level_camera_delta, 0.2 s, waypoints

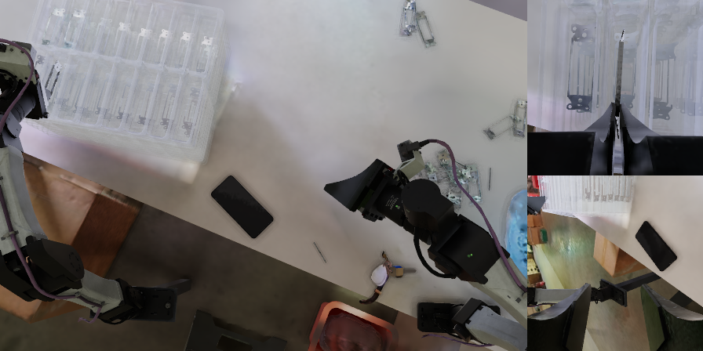R 145 833 123, -63 52 58, 58 81 -9, 54. L -480 916 352, 7 65 75, 99 7 -15, 4. Camera 1143, 0 98 18, 100 0 0

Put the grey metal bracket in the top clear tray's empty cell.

R500500500500501499499 L500500500500500499510
